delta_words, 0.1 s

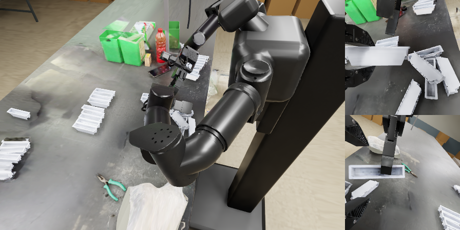R -23 687 746, -41 52 -75, -28 72 64, 100. L -70 699 706, -12 76 63, -22 60 -77, 38. Camera 893, 0 73 68, 100 0 0

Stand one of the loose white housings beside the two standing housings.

R down 2 near 4 tipaway 1 close 41 L right 1 up 3 away 4 tipaway 0 close 7
